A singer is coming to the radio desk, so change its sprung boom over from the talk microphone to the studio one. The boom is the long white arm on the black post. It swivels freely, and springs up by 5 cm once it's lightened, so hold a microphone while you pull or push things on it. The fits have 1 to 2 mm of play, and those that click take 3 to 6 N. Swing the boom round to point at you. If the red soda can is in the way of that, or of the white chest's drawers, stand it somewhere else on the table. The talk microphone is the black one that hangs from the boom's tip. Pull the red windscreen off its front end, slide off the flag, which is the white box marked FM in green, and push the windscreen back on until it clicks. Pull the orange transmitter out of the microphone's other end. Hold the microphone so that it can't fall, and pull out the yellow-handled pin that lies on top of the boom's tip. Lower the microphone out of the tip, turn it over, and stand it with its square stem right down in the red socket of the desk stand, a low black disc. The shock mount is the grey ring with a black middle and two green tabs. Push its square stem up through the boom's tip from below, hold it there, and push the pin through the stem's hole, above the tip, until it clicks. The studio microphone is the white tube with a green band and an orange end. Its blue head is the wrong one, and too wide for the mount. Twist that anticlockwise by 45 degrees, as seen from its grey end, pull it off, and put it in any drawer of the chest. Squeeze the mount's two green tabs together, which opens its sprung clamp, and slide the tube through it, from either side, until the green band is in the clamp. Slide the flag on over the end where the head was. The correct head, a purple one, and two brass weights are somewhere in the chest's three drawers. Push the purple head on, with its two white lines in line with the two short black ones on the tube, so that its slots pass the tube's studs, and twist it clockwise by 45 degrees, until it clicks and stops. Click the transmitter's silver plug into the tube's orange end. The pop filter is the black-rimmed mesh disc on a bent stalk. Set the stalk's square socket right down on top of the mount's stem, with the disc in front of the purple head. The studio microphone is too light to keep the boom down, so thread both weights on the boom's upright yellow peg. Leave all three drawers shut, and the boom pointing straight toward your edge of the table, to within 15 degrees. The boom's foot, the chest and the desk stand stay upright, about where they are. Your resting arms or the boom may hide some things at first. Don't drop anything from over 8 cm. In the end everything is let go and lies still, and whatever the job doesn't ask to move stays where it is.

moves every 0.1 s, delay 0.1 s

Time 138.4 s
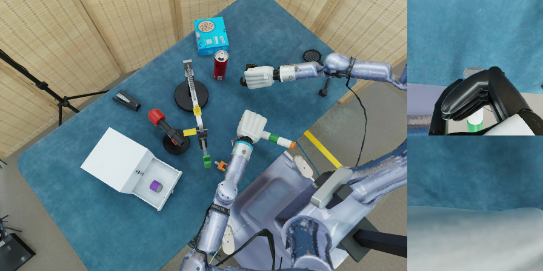C573 R551706379503586551408522467074e649636336 L548700314538592507543476587035e497650209

R501502499496502500500e487473513
R501501499497502501500e483472513
R500501499497502501500e479470512
R501501500497503500500e474469511
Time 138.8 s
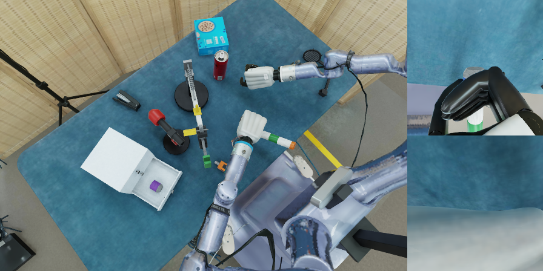C573 R551707378502586550408522467074e644626340 L548700314538592507543476587035e497650209

R501500502497503500500e477476508
R500499501497502501500
hold
hold
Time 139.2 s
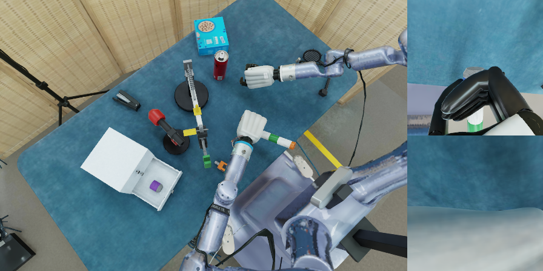C573 R551707379503588548407521468074e638620343 L548700314538592507543476587035e497650209

hold
R505498489502496502500
R509497479503493506500
R518498459504488511493
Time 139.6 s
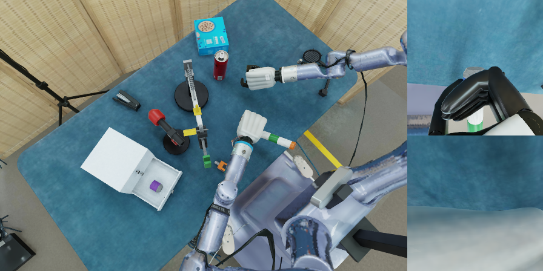C573 R553706375497586551409518464074e643622341 L548700314538592507543476587035e497650209

R523497444507484514493
R526499434506483515491
R526498435506483516493
R527495435506481517491
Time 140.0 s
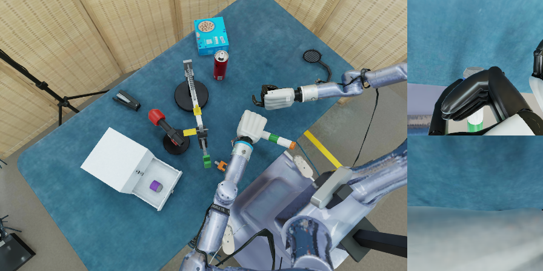C573 R562704351466575556418505443066e655630336 L548700314538592507543476587035e497650209

R529493436506480518494
R530495437507482517493
R531499436507484516500
R527500436507487513500
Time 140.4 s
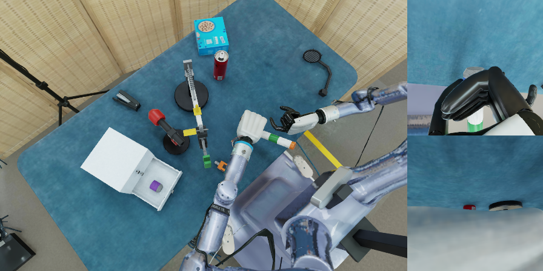C573 R575702326435557551435495424053e662640328 L548700314538592507543476587035e497650209

R523499435507490511500
R514486438507493509500
R507474442508495508500
R502473461506497505500
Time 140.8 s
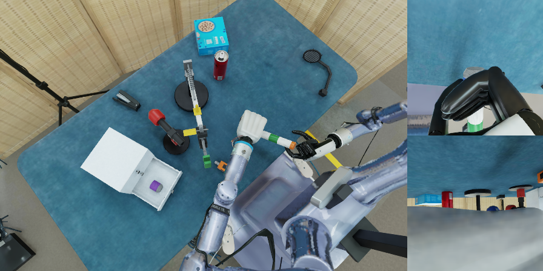C573 R581695300422539549445497416053e667645321 L548700314538592507543476587036e497650209

R500480477504499502500
R500490491
R501499497
hold
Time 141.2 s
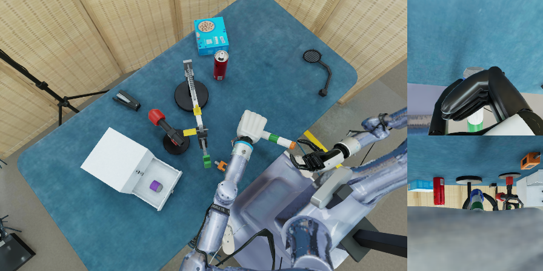C573 R581690295421535550446498416053e671642320 L548700314538592507543476587036e497650209

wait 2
R496498501
R491495503
R486492506500499500500
R483491508
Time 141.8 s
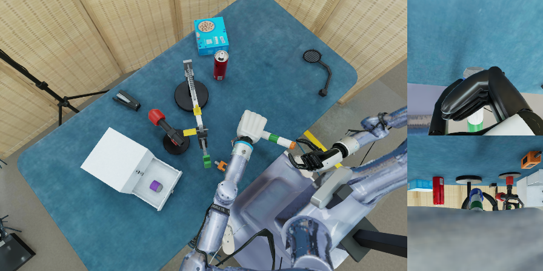C573 R578689295421536549446498416053e670641322 L548700314538592507543476587036e497650209

R486492506
R491495504
R496498502501500499460
R498499501501500500460
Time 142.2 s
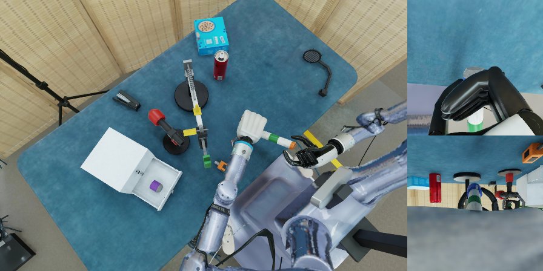C573 R574687297421536550447499415024e668640324 L548700314538592507543476587036e497650209

R499499501500500500482
R499499501500500500482
R499499501500500500482
hold
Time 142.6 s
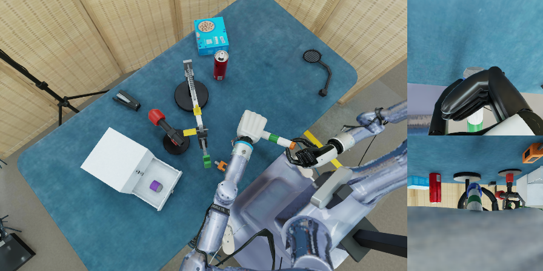C573 R574687297421536549447499415025e668639324 L547700315538592507543476587036e495646212

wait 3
L500501500497502502490
L500501500493504505490
L500500500487507509490
L500500500482510513490
L500499501481511515490
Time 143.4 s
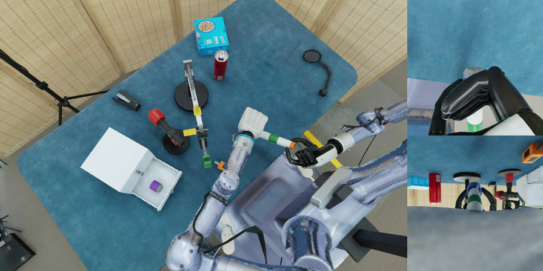C573 R574687297421536549447499415025e668639324 L548700314528595487552497585036e492628228

L499499501480511515490
L500499500480512514490
L500499500480512514490
L500499500485509511490
